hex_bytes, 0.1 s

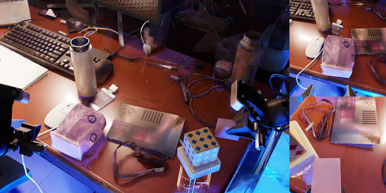R 202 573 515, -74 64 19, 23 -2 97, 19. L -238 499 453, 28 49 82, 94 0 -33, 37. Camera 719, 0 68 74, 100 0 0

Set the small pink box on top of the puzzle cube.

8BD77676F6F48058E3D94800800800800800800979
